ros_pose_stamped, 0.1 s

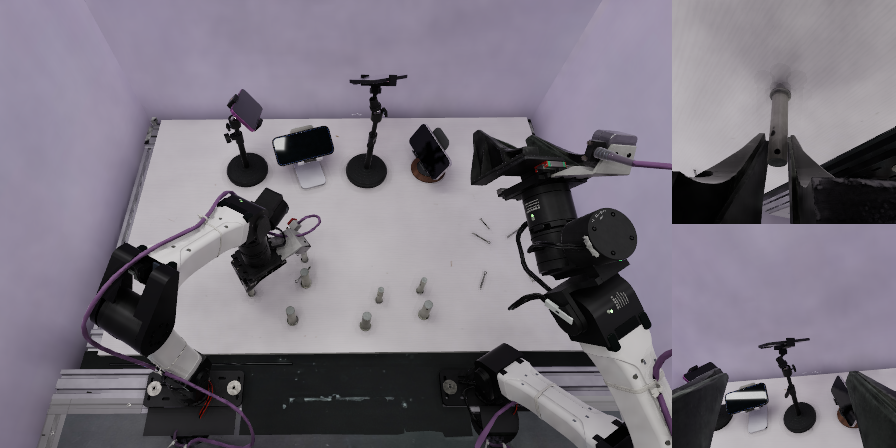R 240 -234 495, 96 10 28, 19 -93 -30, 86. L 212 203 64, 1 0 -100, -82 -58 -1, 13. Camera -183 13 960, 52 0 -85, 0 -100 0
right_pose: {position: {x: 0.2398, y: -0.2342, z: 0.4955}, orientation: {x: -0.598, y: 0.064, z: -0.781, w: 0.169}}
right_gripper: {position: 0.0865}
left_pose: {position: {x: 0.2121, y: 0.2033, z: 0.0637}, orientation: {x: -0.888, y: 0.459, z: -0.002, w: 0.002}}
left_gripper: {position: 0.0132}

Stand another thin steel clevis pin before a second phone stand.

right_pose: {position: {x: 0.2397, y: -0.2341, z: 0.4955}, orientation: {x: -0.598, y: 0.064, z: -0.781, w: 0.169}}
right_gripper: {position: 0.0866}
left_pose: {position: {x: 0.2390, y: 0.2152, z: 0.0699}, orientation: {x: -0.940, y: 0.342, z: -0.002, w: 0.002}}
left_gripper: {position: 0.0000}
